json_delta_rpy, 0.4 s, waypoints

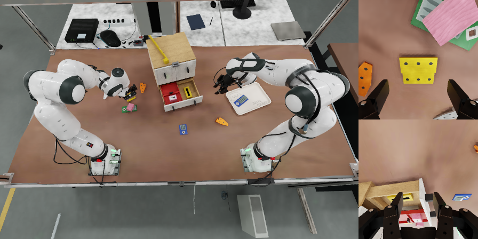R 423 -259 159, -4 50 -87, -100 -7 0, 54. L 456 400 61, 18 12 -98, -53 85 0, 88. Camera -274 -8 1192, 41 1 -91, -1 -100 -2

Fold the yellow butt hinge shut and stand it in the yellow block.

{"right": {"position": {"x": -0.1, "y": 0.1, "z": 0.4}, "rotation": {"roll": 0.1, "pitch": 0.0, "yaw": 0.0}, "grip": 0.62}, "left": {"position": {"x": 2.6, "y": 1.8, "z": -62.8}, "rotation": {"roll": -0.2, "pitch": -0.1, "yaw": 0.1}, "grip": 0.99}}
